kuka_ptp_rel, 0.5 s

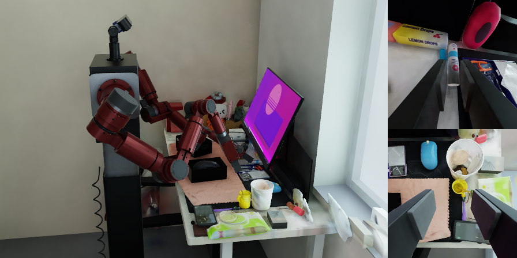R joints 142 -95 53 93 15 -118 -138, 459 -297 175, 40 0 -91, 1 -100 0, 45. L joints -116 -117 137 -33 58 40 -97, 623 75 30, 82 -13 -56, -1 -98 21, 15. Camera 79 -1767 882, 13 93 -34, 99 -14 0

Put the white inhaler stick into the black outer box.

R: GRIP(44.5)
L: PTP_REL {A1 12.39, A2 1.59, A3 5.23, A4 -39.13, A5 -13.57, A6 32.70, A7 26.06}
L: GRIP(9.3)
